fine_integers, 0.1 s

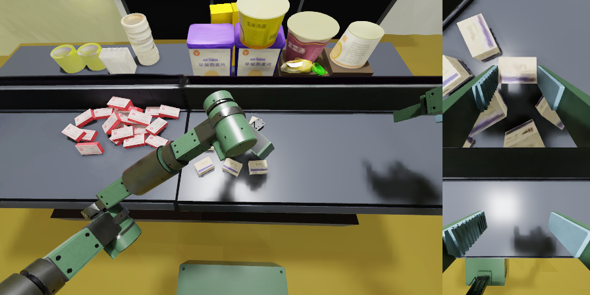R 624 -407 191, 37 0 -93, -1 -100 0, 86. L 638 -53 38, 26 -35 -90, -76 -65 4, 52. Base. Head 14 41. Camera 365 34 520, 46 3 -89, 2 -100 -2
62379,-40743,19106,-30825,92,-5864,8585,63833,-5290,3754,26091,-11780,5757,5181,0,0,0,2456,7136

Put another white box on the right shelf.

62375,-40763,19098,-30824,112,-5857,8583,63828,-5289,3757,26089,-11771,5738,4884,0,-1,0,2429,7115
